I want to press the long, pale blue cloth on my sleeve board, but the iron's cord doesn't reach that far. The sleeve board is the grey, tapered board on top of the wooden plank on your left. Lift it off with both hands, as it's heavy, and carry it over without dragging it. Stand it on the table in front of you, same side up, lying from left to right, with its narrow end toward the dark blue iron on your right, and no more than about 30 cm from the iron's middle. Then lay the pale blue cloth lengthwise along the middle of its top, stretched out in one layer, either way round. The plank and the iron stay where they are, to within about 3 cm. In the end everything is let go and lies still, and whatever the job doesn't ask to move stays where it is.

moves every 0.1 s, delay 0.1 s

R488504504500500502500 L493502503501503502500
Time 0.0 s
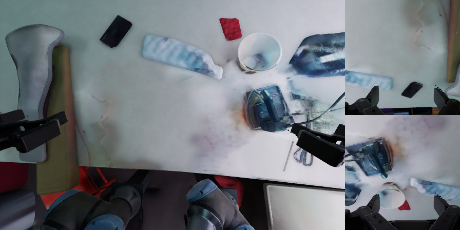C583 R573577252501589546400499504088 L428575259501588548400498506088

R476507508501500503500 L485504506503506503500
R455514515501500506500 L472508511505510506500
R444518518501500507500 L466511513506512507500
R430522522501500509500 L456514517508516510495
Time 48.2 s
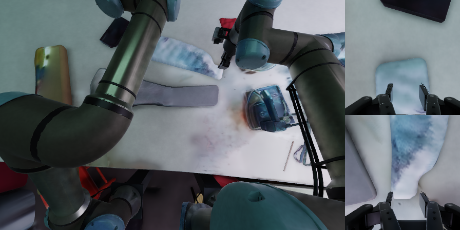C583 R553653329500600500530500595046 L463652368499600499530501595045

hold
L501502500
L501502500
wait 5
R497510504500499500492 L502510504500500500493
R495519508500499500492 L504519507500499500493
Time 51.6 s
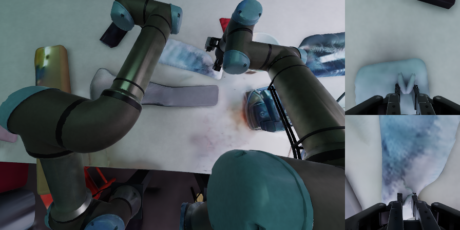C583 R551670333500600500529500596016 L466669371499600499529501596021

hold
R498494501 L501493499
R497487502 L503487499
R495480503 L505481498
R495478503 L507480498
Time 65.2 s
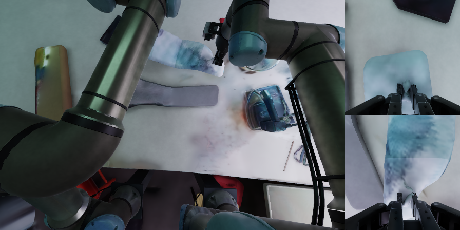C583 R541643323500600500526500597016 L462640356500600499526501597016

R476497474500495500490 L471495456500494500490
R475497472500494500490 L470495455500494500490
R475497473500494500490 L470494455500494500490
R475497472501494500490 L470495455500494500490
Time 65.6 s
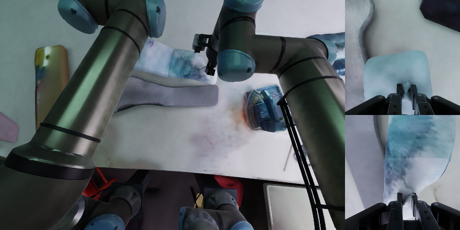C583 R532642313500600499519501598016 L452638340500600499519501598016

R475498472501494500490 L470495455500494500490
R475498472501494500490 L470495455500494500490
R475498472500494500490 L470495455501494500490
R475497473500494500490 L470495454501494500490
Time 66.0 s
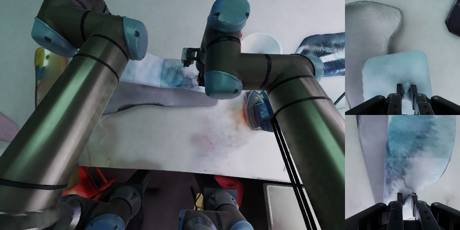C583 R523642303500600500512500599016 L441637324500600499511501599016

R475497472500494500490 L470495454500494500490
R474499472501494500490 L470496455500494500490
R474501471501494500490 L471499457500494500490
R479512477501495500490 L477510466500496500490
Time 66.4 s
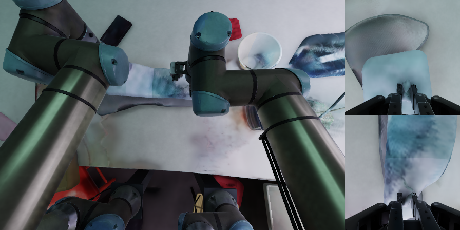C583 R514642293500600500505500600016 L430635308500600500504500600016

R484522484500496500490 L483521475500497500490
R493530494 L491530490
R498532500 L494531497
R504529503 L496528504
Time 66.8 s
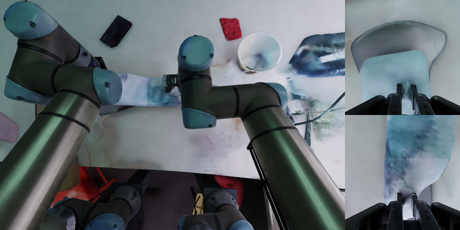C583 R510651289500600500501500600016 L426644302500600500502500600016

R505526504 L495525503
R505522503 L496521503
R504521504 L496520503
R503513502 L498513501
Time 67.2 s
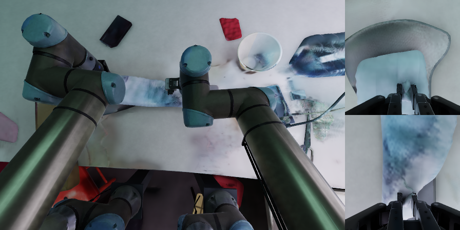C583 R512660290500600500501500600016 L424651304500600500502500600016

R502506501 L500506500
hold
hold
hold
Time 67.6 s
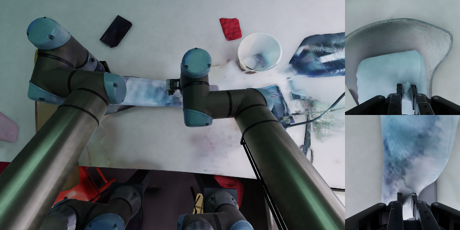C583 R512661290500600500501500600016 L423653304500600500502500600016

hold
hold
hold
hold
